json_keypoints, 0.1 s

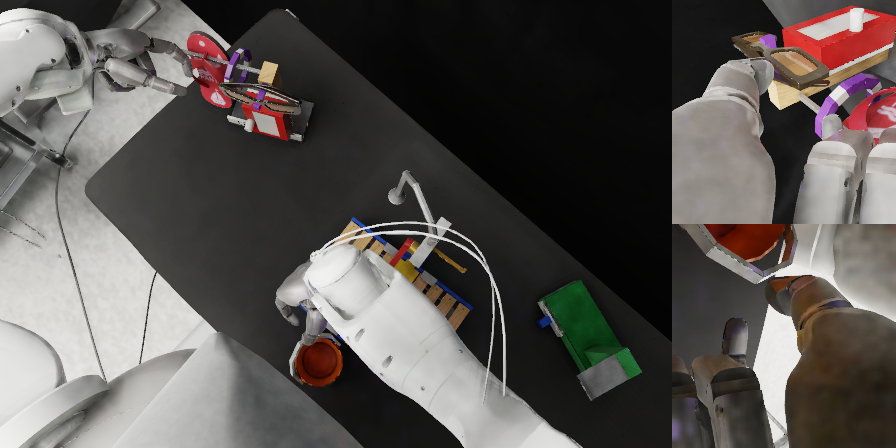R 225 72 122, -41 -42 -81, -19 -83 52, 25, tips -41 -82 195, -38 -113 194, -19 -80 96, 0 -82 92, 20 -87 81. L 382 493 230, 23 -77 -59, 56 60 -57, 50, tips -48 71 199, -46 130 199, -17 78 100, 1 80 93, 21 83 84. Camera 261 25 998, 15 14 -98, 68 -73 0
{"right": {"points": [274.7, 122.1, 219.7, 229.6, 91.1, 110.5, 220.8, 53.5, 134.2], "thumb": [-41.5, -82.0, 194.9], "index": [-37.7, -112.6, 194.0], "middle": [-19.2, -79.7, 96.3], "ring": [0.2, -82.2, 92.5], "little": [20.1, -87.5, 80.9]}, "left": {"points": [354.2, 585.0, 301.0, 401.5, 513.9, 209.8, 362.0, 471.3, 249.6], "thumb": [-48.1, 71.3, 199.0], "index": [-45.9, 130.3, 199.5], "middle": [-16.7, 78.4, 100.4], "ring": [1.1, 79.8, 92.8], "little": [20.8, 82.6, 84.4]}}

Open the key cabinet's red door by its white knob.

{"right": {"points": [274.5, 122.2, 219.7, 229.7, 92.3, 109.8, 220.5, 52.5, 134.8], "thumb": [-41.3, -82.4, 194.7], "index": [-37.7, -112.5, 194.0]}, "left": {"points": [344.5, 593.6, 287.0, 393.2, 520.4, 197.4, 354.8, 476.5, 242.8], "ring": [1.2, 79.7, 92.9]}}
